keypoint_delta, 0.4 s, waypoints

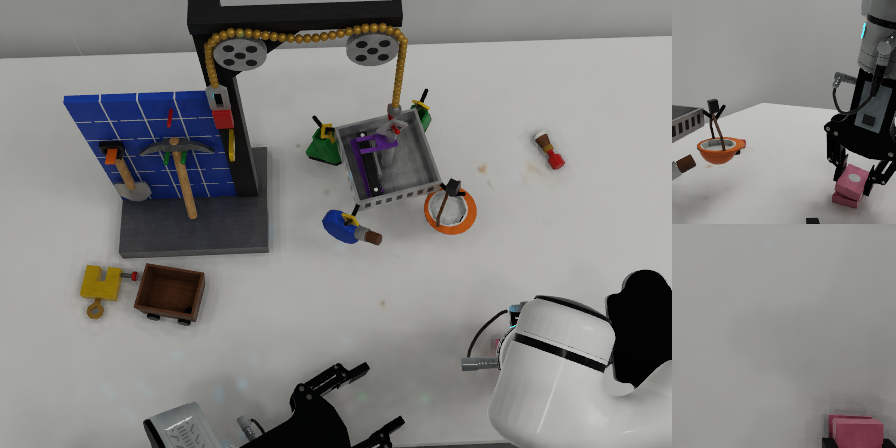R 190 763 184, 17 95 24, 4 24 -97, 29. L 33 721 128, 82 26 51, 53 -1 -85, 53. Camera 794, 0 92 40, 100 0 0

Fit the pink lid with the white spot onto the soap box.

R507499512492511474491500496 L501501499501501497496499505
